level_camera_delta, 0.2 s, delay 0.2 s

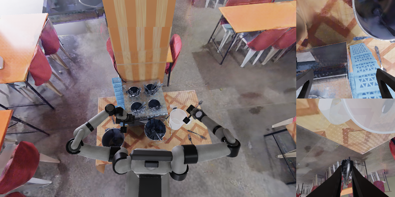R 388 1163 544, 23 88 41, -75 -11 65, 14. L -149 1130 434, -1 100 1, -100 -1 2, 89. Camera 1398, 1 87 50, 100 -2 0

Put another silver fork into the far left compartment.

R484483519502504504486 L500500500500500500501
